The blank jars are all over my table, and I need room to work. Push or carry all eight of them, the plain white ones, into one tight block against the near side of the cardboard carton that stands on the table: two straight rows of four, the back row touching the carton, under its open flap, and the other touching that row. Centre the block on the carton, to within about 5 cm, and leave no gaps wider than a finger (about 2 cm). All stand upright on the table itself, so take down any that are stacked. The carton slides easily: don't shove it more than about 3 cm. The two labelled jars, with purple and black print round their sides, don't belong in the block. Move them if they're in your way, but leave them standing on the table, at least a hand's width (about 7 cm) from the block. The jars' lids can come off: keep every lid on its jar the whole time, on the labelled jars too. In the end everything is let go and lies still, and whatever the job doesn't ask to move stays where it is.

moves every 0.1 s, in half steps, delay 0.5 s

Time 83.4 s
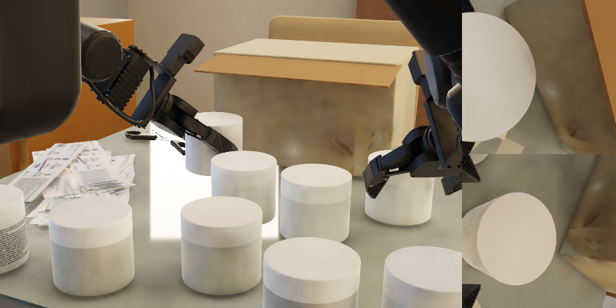C517 R568590481490572569599500515105e555523357 L499588527562564546559500419099e406533436

R502504496 L498504501
L498506501
L497504502
hold
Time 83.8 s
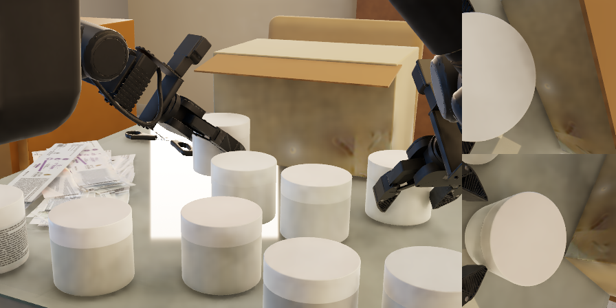C517 R569592479488572569598500518075e555523356 L502588527562563546560500420099e407532437

hold
hold
hold
L513518508
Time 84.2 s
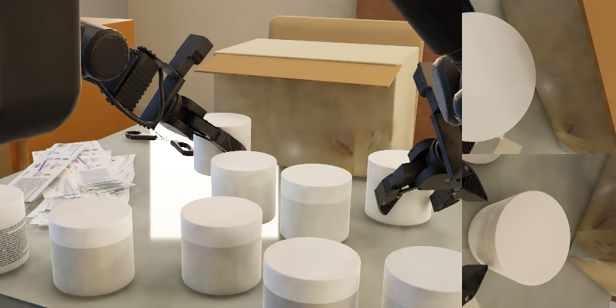C517 R569592479488572569598500518075e555522355 L502588527562563546560500420099e407531438

L527536518502502499490
L534534515
L532524515
L519510511500500500514
L511504502500500500509e501488516
L492502488500500500508e472498509
L469510475498502504505
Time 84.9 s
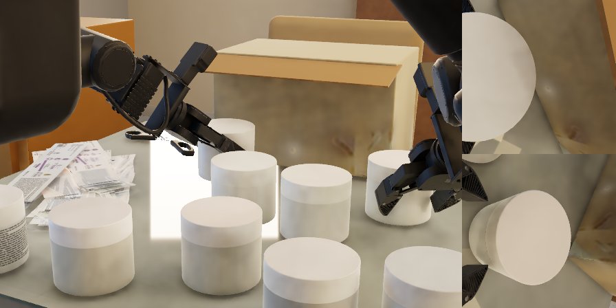C517 R569592479488572569598500518075e555522355 L505593530562563546559501420099e411530439

L449514460
L439512452
L451514463
L463516470498498501467
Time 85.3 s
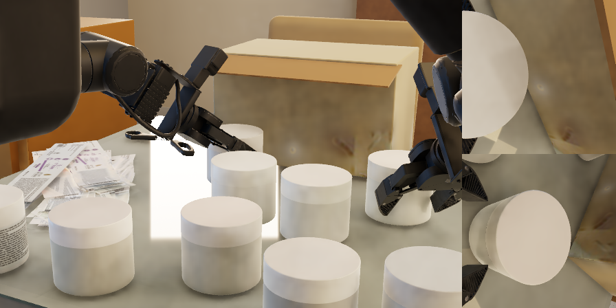C517 R569592479488572569598500518075e555522355 L508592532563561548560501420106e411528441

L466512470498500501467
L481516486497500502472
L505514504497500502487
R497500517 L532510519
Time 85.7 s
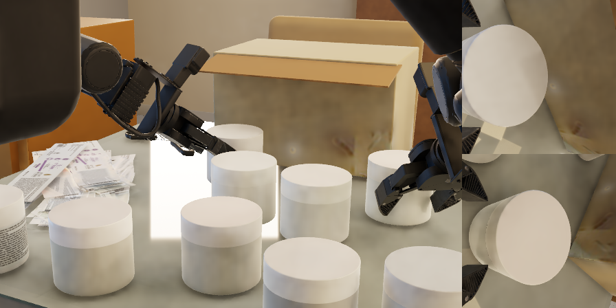C517 R569592479488572569598500518075e555522355 L499592525563562547559501419107e402531438

R493500533500498500500 L545510528
R485496560 L547508527
R485494575 L542510523
R485490553 L523510513
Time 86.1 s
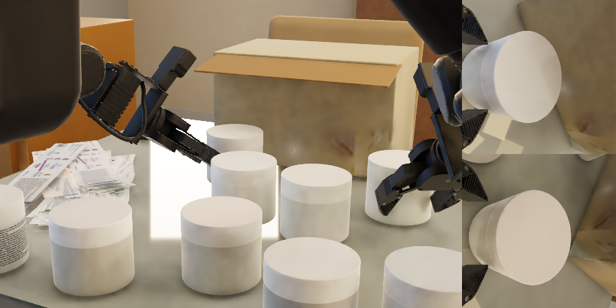C517 R569593479488572568598500518075e555522358 L498592525563562547559501420076e401531438

R487490552 L516510506e515484519
R487496564 L513512506e515482519
R487492552 L507512503
R485490553 L489500491
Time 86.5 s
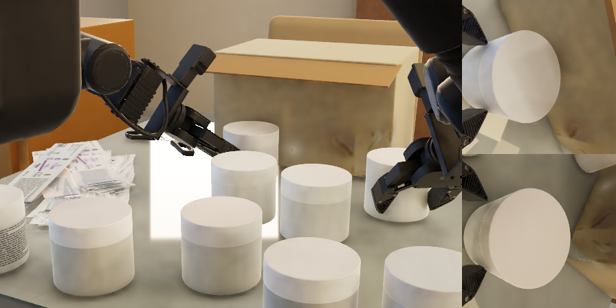C517 R567593489487572568598500518076e553522366 L506592531563562547559501419076e409528442

R488496561 L476490478
R485492556 L469472468497502502504
R486490541 L467462462498502504505
R495494525 L472456466499504503500
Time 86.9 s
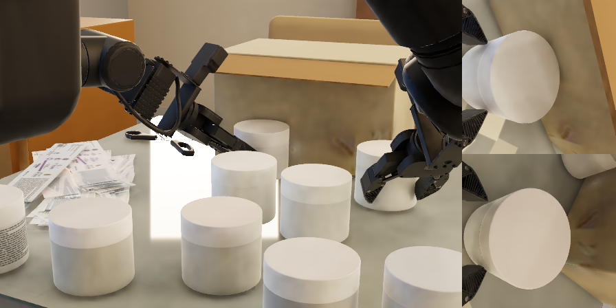C517 R565593498487572568598500518076e549520377 L509591532563562547559501419077e410526444

R496492512 L479460458497508502517e455498501
R498490501 L483460453496510505515
R498488497 L486460454496510505512
R501484487 L487476441496512505516
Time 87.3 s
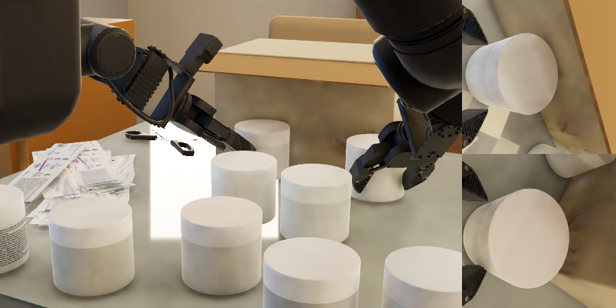C517 R564593506487572568598500518076e546518384 L505584528563562546558501419079e404527444

R504480481 L482492433497514507513
R504482481 L483504435496514508510
R502476482 L483510432494516506505
R501470480 L483516425494518506500
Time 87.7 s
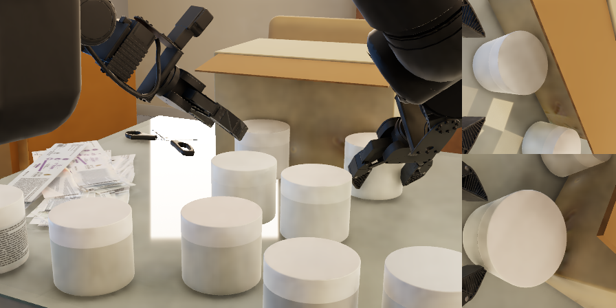C517 R564592507487572568598500519076e546517385 L503574519565564541553501415094e396526444

R506466479 L480522420494518509500
R503472483 L482522426496516508500
R502478489 L485522438497514507500
R498480494 L486524447496512508500
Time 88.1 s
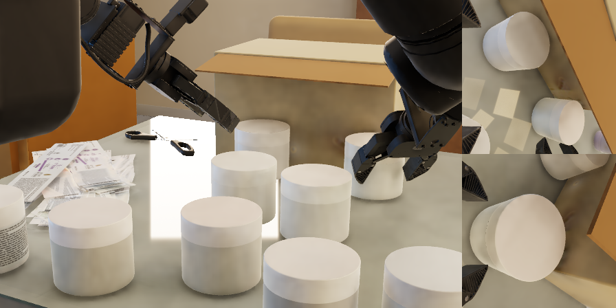C517 R564588503487572568598500519076e549518380 L501570508567566534544501410107e390526443

R499484496 L488522457496508505500
R501488497 L489518466496506505500
R501492497 L489520473496504505500
R499492498 L490516478498504504500
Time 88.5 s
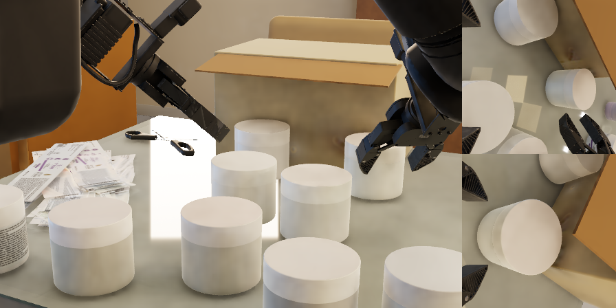C517 R565582499487572568598500519075e552518376 L498572494568569524532501405107e384525442

R499492498 L491518479498504504500
R501492497 L491520479498504504500
R501494497 L491518479
R501494497 L491518479498504504500
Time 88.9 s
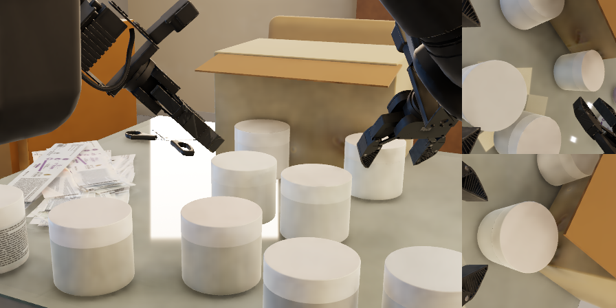C517 R565580499487572568598500519075e553518375 L497573489568570521529501404107e382525441

R499494498 L491518482498504504500
R500494500 L491516489
L493512493e502508492
L493514493e503508491
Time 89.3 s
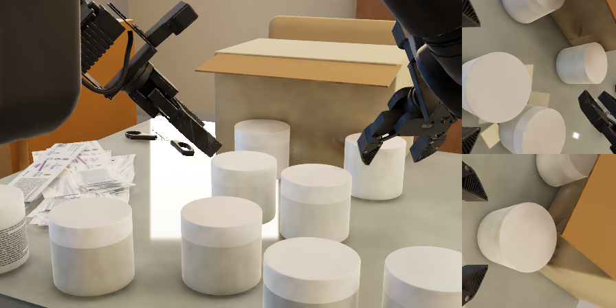C517 R565579498487572568598500519075e553518374 L497574485568571520526502404107e381525441

L496510493
L497510495
L497510495
L497508495
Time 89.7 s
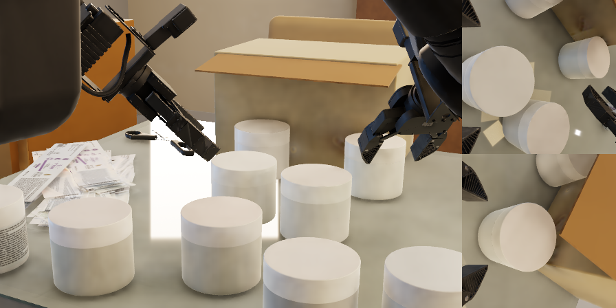C517 R565579498487572568598500519075e554518374 L496575485568571519525502403107e380525441

L496506498
hold
hold
hold
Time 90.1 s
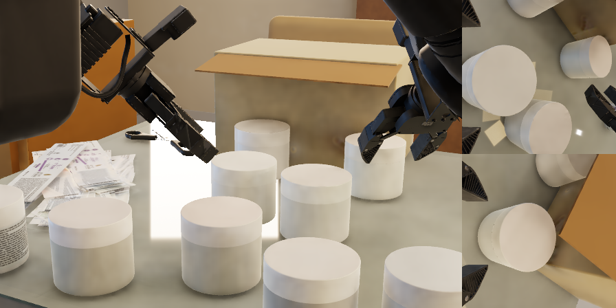C517 R565578498487572568598500519075e554518374 L496576484567571518525501403107e380526440

hold
L511514502
L522528504
L537546502
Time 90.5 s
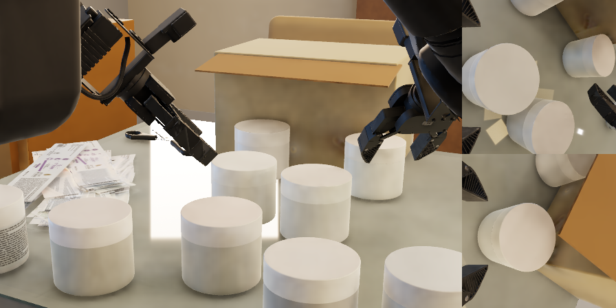C517 R565578498487572568598500519075e554518374 L496576484567572518525501403107e381526440

L544554504
L543552503
L539546508
L539544508
R494498494500502500500 L533538507
R488494489500504500500 L527532504
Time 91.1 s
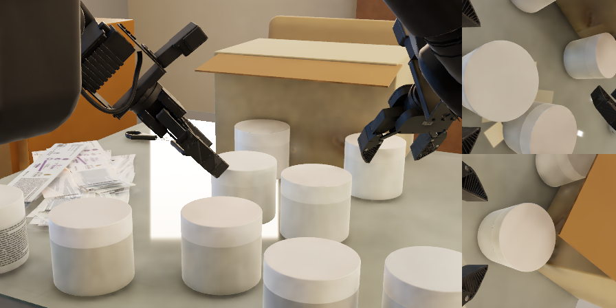C517 R565578498487572568598500519075e554518374 L502584485567572518525501403107e386528440

R477492477500508500511 L515518504500500500460
R470490470500512500511 L507508500498500501460
R459486460500516500521 L503498501500500500460
R451484456499520503516 L500496500500500500460
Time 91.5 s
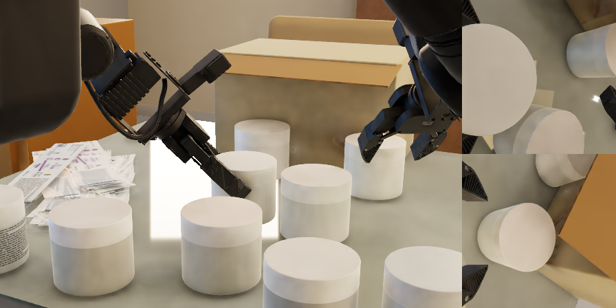C517 R565577498488572569598500517075e553519372 L510594487567572518525501403107e394529440

R444488453501520504519 L496480505500498500460
R443494451501520502512 L495464511500496500460
R443502451499520503509 L483456540503486498490
R442504452501518504500 L473454561504478495490
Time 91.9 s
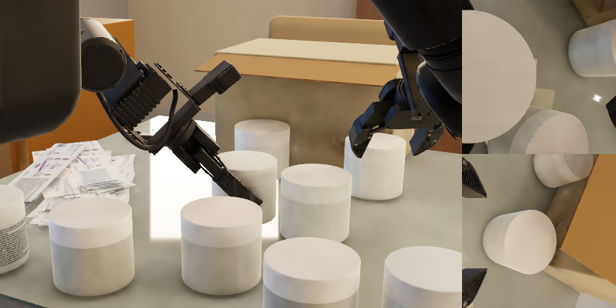C517 R560574491497572569600498506091e549524367 L511595487567572518525500403099e397530440

R463504470501512504500 L477470549502482496490
R466506470499512503500 L478478546501482497490
R469504468500516500500e464518476 L473480554501478497490
R457506468499512503500e469516472 L469478562503476498490
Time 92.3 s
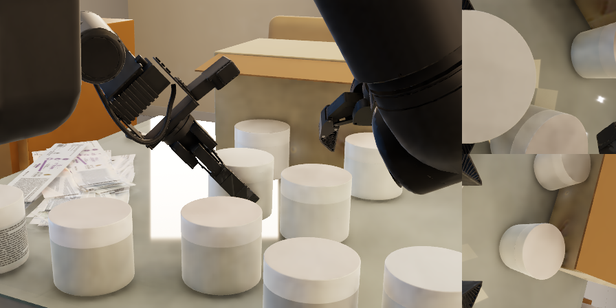C517 R551572483506572569600498493106e541532362 L509592489565573520529500404099e396530440

R465506466501512502500 L469482562503476498490e507510486
R461504463501514502500 L469486562501474497490e512512485
R461508466499514503500 L470486559501476497490
R462510468499514503500e465510473 L466488561502476496490
